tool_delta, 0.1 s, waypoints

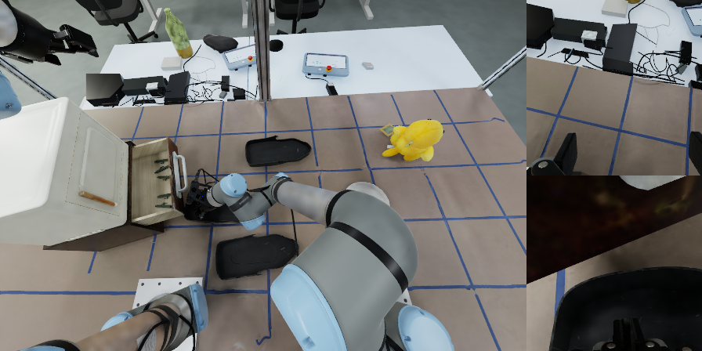R -320 760 194, -66 75 -5, 7 13 99, 9. L -472 270 453, -17 74 65, 97 0 25, 88. Camera 798, -5 91 41, 100 5 0

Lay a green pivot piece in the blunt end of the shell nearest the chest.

R519500449500500500510 L500500500500500500500
